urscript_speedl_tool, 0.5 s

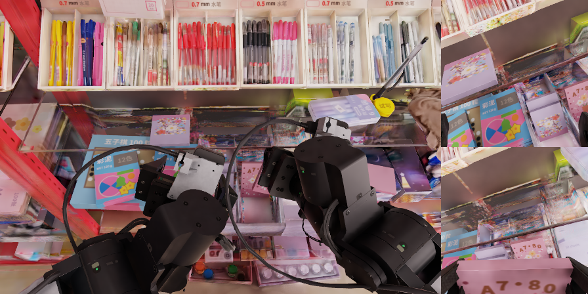R 122 433 281, -12 52 84, 94 32 -6, 74. L -42 427 249, 10 36 93, 94 26 -20, 97. Camera 712, 1 82 58, 100 -1 0

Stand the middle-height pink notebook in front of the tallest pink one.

speedl(in_tool([-0.116, -0.004, 0.053, -0.11, 0.14, -0.40]), a=5) # right
rq_move(81) # right
speedl(in_tool([0.045, -0.060, 0.043, 0.07, -0.28, -0.33]), a=5) # left
rq_move(0) # left
